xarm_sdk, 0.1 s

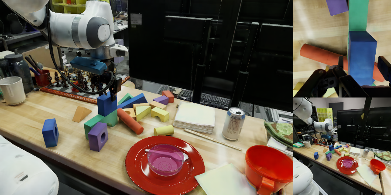R 448 130 140, 1 -2 -100, 3 100 -2, 60. Camera -79 -352 522, 76 44 -48, 51 -86 2
arm.set_servo_cartesian([447.7, 129.8, 140.5, -179.1, 0.6, 178.1])
arm.set_gripper_position(576)

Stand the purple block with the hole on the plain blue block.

arm.set_servo_cartesian([437.7, 126.0, 177.5, -179.1, 0.5, 178.6])
arm.set_gripper_position(577)
